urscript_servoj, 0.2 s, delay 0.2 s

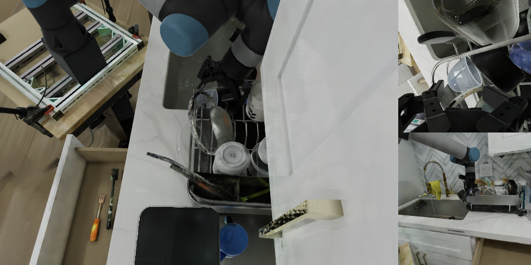R joints -176 -56 78 -93 -109 -102, 616 93 366, -29 -34 -89, 89 26 -39, 60. Camera 866 -243 951, -30 34 -89, 75 66 -1
servoj([-3.0796, -0.9755, 1.3577, -1.6163, -1.8987, -1.7863])
rq_move(74)

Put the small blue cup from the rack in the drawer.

servoj([-3.1036, -0.9435, 1.3107, -1.5469, -1.8373, -1.8270])
rq_move(73)
